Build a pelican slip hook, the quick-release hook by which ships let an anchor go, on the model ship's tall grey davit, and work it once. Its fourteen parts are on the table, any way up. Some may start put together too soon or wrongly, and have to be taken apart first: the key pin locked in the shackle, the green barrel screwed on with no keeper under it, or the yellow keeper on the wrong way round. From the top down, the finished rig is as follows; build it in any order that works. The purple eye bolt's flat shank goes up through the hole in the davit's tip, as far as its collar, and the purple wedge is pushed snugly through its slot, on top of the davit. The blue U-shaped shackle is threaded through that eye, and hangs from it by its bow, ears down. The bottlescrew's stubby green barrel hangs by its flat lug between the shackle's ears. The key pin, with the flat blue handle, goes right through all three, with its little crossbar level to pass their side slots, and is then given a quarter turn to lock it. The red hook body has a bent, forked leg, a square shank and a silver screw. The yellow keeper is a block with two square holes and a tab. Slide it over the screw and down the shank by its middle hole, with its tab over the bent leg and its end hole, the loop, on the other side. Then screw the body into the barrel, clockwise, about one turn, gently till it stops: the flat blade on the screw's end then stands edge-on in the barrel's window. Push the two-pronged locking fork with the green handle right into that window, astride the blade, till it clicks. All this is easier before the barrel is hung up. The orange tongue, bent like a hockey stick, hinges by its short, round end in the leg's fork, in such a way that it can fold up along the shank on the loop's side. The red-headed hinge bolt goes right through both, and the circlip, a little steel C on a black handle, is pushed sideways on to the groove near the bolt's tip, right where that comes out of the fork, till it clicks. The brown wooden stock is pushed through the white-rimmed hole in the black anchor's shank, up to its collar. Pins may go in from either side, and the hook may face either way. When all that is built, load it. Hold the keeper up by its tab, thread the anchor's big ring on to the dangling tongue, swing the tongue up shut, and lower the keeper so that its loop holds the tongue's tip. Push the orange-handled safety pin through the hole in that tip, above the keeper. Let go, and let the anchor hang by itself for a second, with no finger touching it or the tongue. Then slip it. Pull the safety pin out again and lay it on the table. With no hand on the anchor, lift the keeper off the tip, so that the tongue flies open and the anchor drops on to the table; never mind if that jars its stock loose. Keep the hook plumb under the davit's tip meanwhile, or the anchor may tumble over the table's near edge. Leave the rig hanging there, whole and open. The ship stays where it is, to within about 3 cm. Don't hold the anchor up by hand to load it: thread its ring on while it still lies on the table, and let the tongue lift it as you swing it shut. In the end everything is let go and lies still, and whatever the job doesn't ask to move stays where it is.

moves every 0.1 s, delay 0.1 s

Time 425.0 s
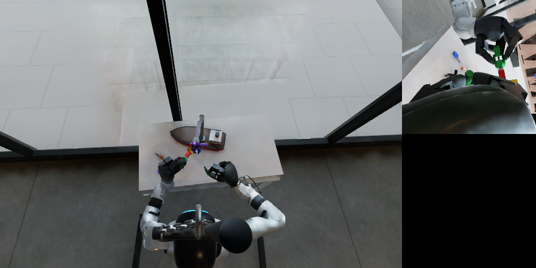C565 R507725312407536510472414543009e568710263 L478721322584494554490401504024e442735260

R504467498501492520495 L519496501493509492490
R504476500501495514495 L516496501494508493490
R503478501501496513495 L514495501495507493490
R502479501500496513495 L514496501494507493490
R502478502500496513495 L516495502494508492490
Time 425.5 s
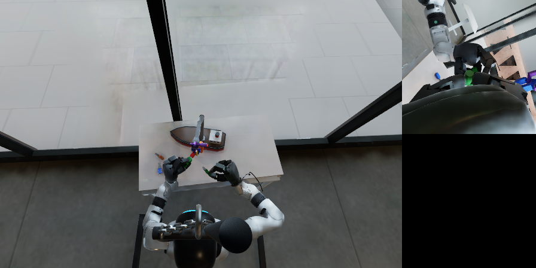C565 R507714309401511497489410541009e567711265 L485720322588490546482403514024e445736261

R503485503501499509495 L511497501496505495490
R500490506501500506495 L509498501497504496490
R498493507501500505495 L508498501497504496490
R497494509501500505495 L509497501497504496490
R497496508500500504495 L509497501497505496490
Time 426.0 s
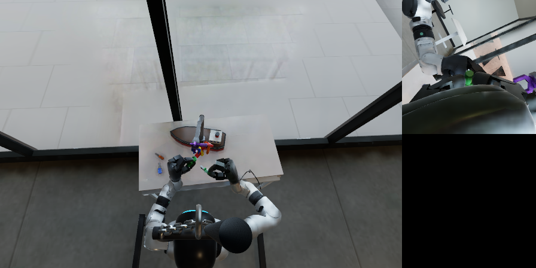C565 R506711310400501492496409541009e565713267 L489719323590487541477405521024e448736262

R497496509500500504495 L510497501497505496490
R497495508500500505495 L510497501497505496490
R499495507501501504495 L507498500498503497490
R502496506501502502495 L504498500
R503496505 L502498500
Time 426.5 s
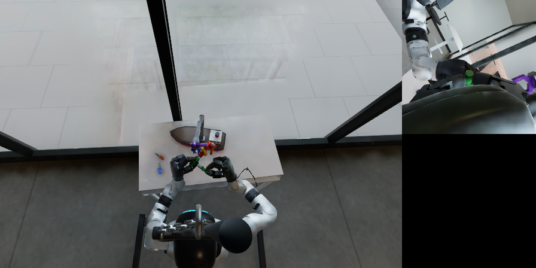C565 R503711311401496489499409542009e563715269 L491719323591485538474407525024e449736263

R503496504 L502499501
R503496504 L502498500
R503496504 L501499500
R503496504 L501499500
R502497503
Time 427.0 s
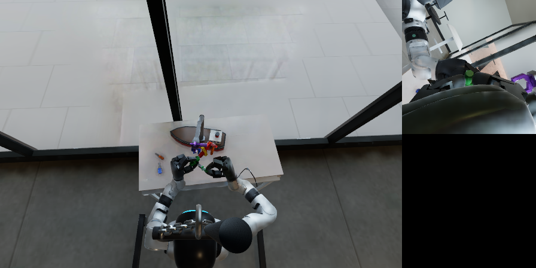C565 R504710312401496490500409542009e563715269 L492719323592485537474407526024e450736263

R501498502
hold
hold
hold
hold
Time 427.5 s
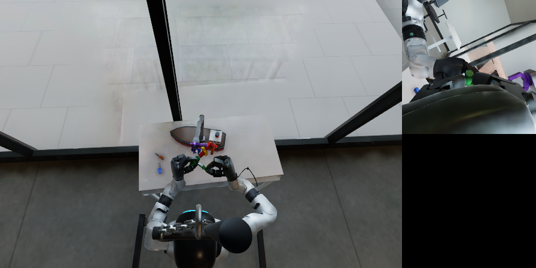C565 R504710312400495491500409541009e563715270 L492719323592484537474407526024e450736263

R501502502502497496495
R502504504504494493495
R503505503503493493495
R500507502500496496495
R497506502
R495505503
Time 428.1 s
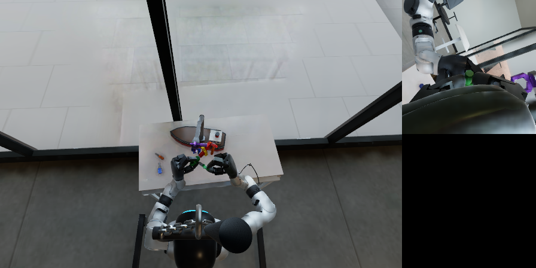C565 R504711314401502486492408537009e562714272 L492719323592484537474407526024e450736263

R495505503
R496505502
R497504500
R498503499
R498502498
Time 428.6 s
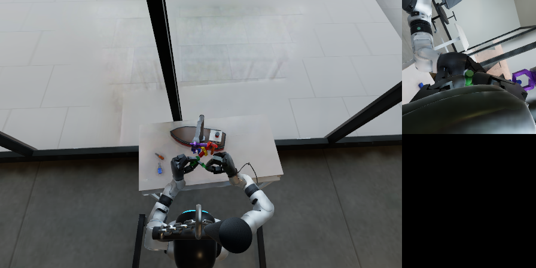C565 R504711315401502486493408538009e561715273 L492719323592484537474407526024e450736263

R498502498
R498502498
R499502498
hold
hold
hold
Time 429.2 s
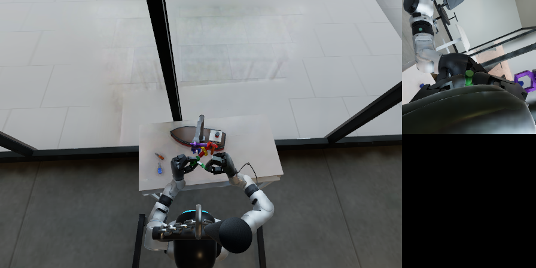C565 R503712315401503485492408538009e561715273 L492719323592484537474407526024e450736263

hold
R499500501
R499501501501501499495
R497502503
R496503505
R497502505
R497502505
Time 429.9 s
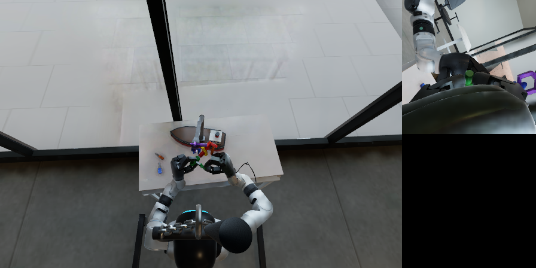C565 R502713315401504485491408537009e560716274 L492719323591484538473407526024e450736263

R496502506
R496502505
R496503505
R496504505
R496503504
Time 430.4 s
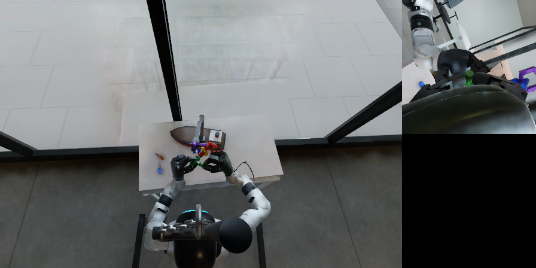C565 R500714317401503486491408537009e558717275 L492719323592484537474407526024e450736263

R496503504
R495504505
R495504505
R495504505 L502499498
R500500500500500500495 L502499498
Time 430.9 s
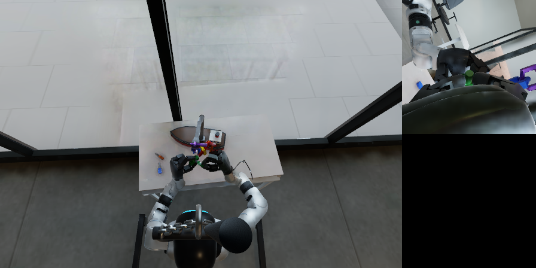C565 R499714318401502485493407537009e556718277 L491719324591485539473407526024e450736263

R500500500 L503499497
L503499497
hold
hold
hold
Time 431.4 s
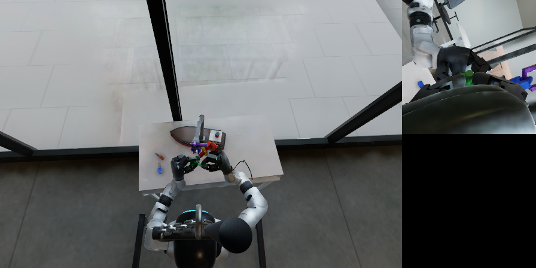C565 R499714318401503485491407536009e556718277 L492719323592484536473407526024e450736263

R499501502
R498501503499501500495
R497502503
R497502503
R496502504
R496503504
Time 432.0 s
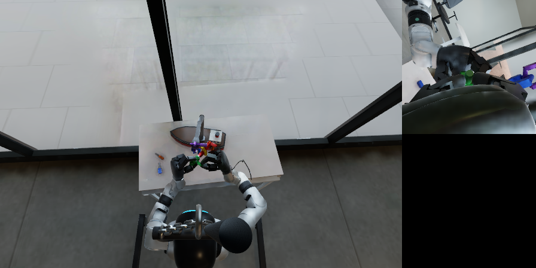C565 R498715319401502485492408537009e555719277 L491719324591484538473407526024e450736263

R495503504 L501499499
R495504504 L502500498
R496503503 L502500498
R498502503 L502499498
R498502502 L502499498
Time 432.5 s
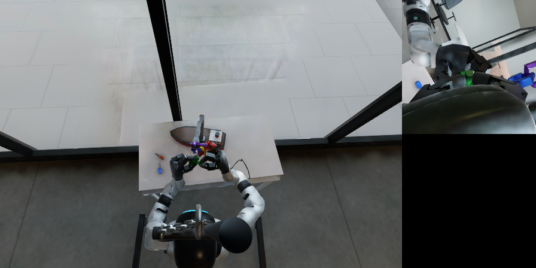C565 R497716320401502485493408537009e553719278 L491719324591484538473407526024e449736263

R499501502
R499501501
R499501501
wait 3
R500501500
R501501499500500499523
R501500499500500499523
R501500499500500499515
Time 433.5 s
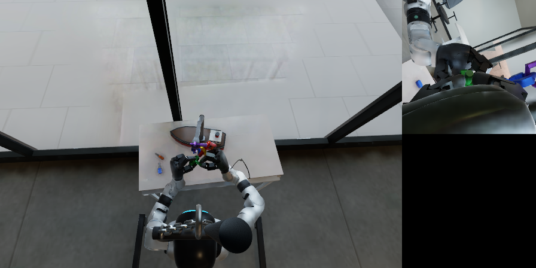C565 R497715320401502485493407537012e553719278 L491719323591485538474407526024e449736263

R501501499500500499511
R500501499500500499508
R500502499500500499507
R500502499499500499506
R501501499499500500506
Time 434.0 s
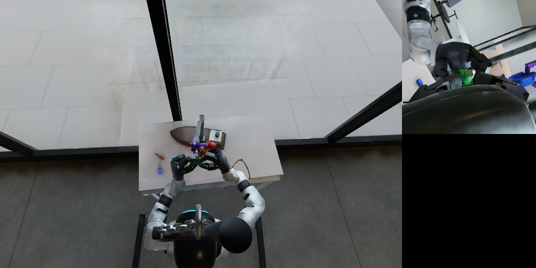C565 R497715320401503486492407537019e554719278 L492719323592484537474407526024e450736263

R501500499500499500505 L498501502
R500500499500499500505 L498501502
R501500499500499500505 L499501502
R500499500500500501505 L498501502
L499501502
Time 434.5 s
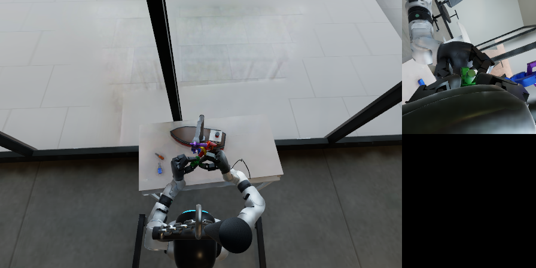C565 R497716320401504485491408537021e554719278 L492718323592484536473407526024e450736263

L499501501
hold
hold
hold
hold
